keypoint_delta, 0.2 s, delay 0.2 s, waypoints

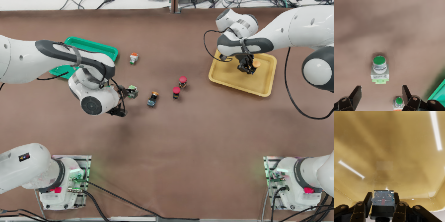R 436 895 544, 59 73 -34, 49 1 87, 37. L -215 866 421, 13 81 57, -97 -2 26, 68. Camera 936, -2 95 33, 100 2 0

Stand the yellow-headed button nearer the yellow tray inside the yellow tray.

R498526502518500532482500468 L507531512502503496502501496
